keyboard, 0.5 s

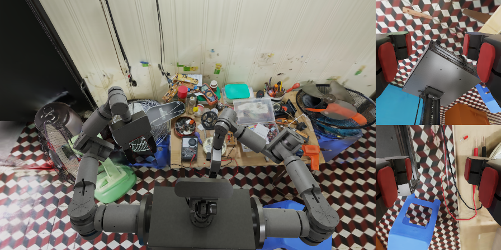R 137 1297 478, 0 100 -5, 14 5 99, 106. L -255 1160 518, 9 98 -16, 88 0 48, 106. Camera 1333, -1 85 52, 100 1 0

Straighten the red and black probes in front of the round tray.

R> a3 s1 i1
